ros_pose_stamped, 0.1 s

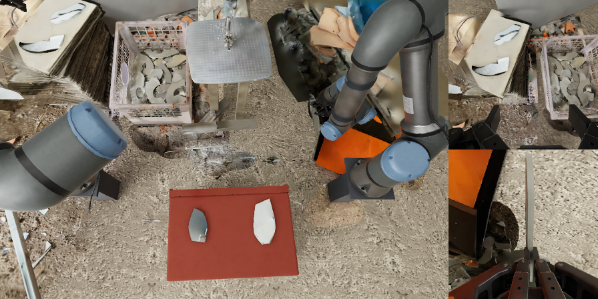R 403 -441 -442, 27 6 -96, -9 100 4, 5. L 371 615 111, 47 1 -89, 0 -100 -1, 88. Camera -257 13 656, 36 -1 -93, 1 -100 1
right_pose: {position: {x: 0.4033, y: -0.4412, z: -0.4416}, orientation: {x: -0.042, y: 0.990, z: 0.025, w: 0.135}}
right_gripper: {position: 0.0054}
left_pose: {position: {x: 0.3707, y: 0.6152, z: 0.1110}, orientation: {x: -0.971, y: 0.001, z: -0.240, w: 0.004}}
left_gripper: {position: 0.0876}

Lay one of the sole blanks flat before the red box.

right_pose: {position: {x: 0.4008, y: -0.4256, z: -0.4457}, orientation: {x: -0.031, y: 0.989, z: 0.054, w: 0.134}}
right_gripper: {position: 0.0003}
